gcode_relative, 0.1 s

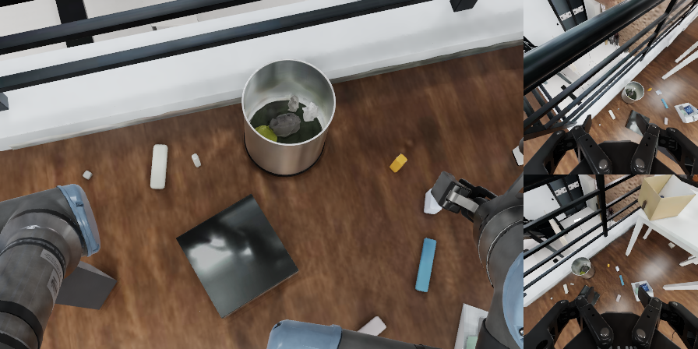R 370 -347 981, 47 -1 -88, -1 -100 1, 87. L 373 337 973, 47 -1 -88, -2 -100 0, 88. Camera 121 -185 1597, 24 13 -96, 49 -87 0

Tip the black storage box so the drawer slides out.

T2 G91 G1 X8.5 Y1.7 Z-6.4 A-0.6 B0.6 C0.0 S87.6
